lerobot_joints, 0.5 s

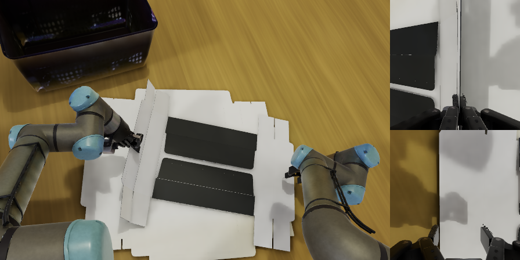R joints -123 -118 -101 -58 109 -21, 452 -593 48, 8 34 -94, 21 91 35, 62. L joints -88 -114 -102 -62 63 17, 568 -1 91, -11 -45 -88, 20 86 -47, 3. Camera 136 -5 1114, 43 -18 -88, -8 -98 16
{"right_j1.pos": -123.2, "right_j2.pos": -118.1, "right_j3.pos": -101.3, "right_j4.pos": -58.0, "right_j5.pos": 108.7, "right_j6.pos": -20.9, "right_grip.pos": 71, "left_j1.pos": -88.2, "left_j2.pos": -114.4, "left_j3.pos": -101.7, "left_j4.pos": -61.8, "left_j5.pos": 62.6, "left_j6.pos": 17.0, "left_grip.pos": 4}

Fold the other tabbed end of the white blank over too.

{"right_j1.pos": -123.2, "right_j2.pos": -118.6, "right_j3.pos": -101.6, "right_j4.pos": -57.2, "right_j5.pos": 108.7, "right_j6.pos": -20.9, "right_grip.pos": 71, "left_j1.pos": -88.2, "left_j2.pos": -114.4, "left_j3.pos": -101.7, "left_j4.pos": -61.8, "left_j5.pos": 62.6, "left_j6.pos": 17.0, "left_grip.pos": 0}
